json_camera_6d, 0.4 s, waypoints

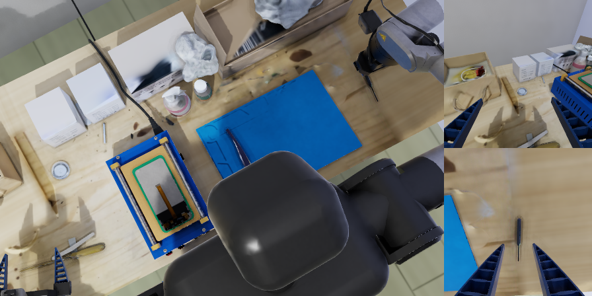R 374 -192 1370, 0 17 99, 92 -40 7, 42. L -398 229 1156, -12 -91 40, 99 -12 2, 101. Camera 1381, 0 -17 -99
{"right": {"position": [0.374, -0.192, 1.370], "rotation": [-0.402, -0.903, 0.151, 0.916, -0.396, 0.070], "gripper": 0.042}, "left": {"position": [-0.398, 0.229, 1.156], "rotation": [-0.034, -0.399, -0.916, 0.992, -0.122, 0.016], "gripper": 0.101}}

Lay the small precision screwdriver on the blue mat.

{"right": {"position": [0.375, -0.186, 1.398], "rotation": [-0.377, -0.913, 0.152, 0.926, -0.372, 0.065], "gripper": 0.024}, "left": {"position": [-0.398, 0.229, 1.156], "rotation": [-0.034, -0.399, -0.916, 0.992, -0.122, 0.016], "gripper": 0.101}}
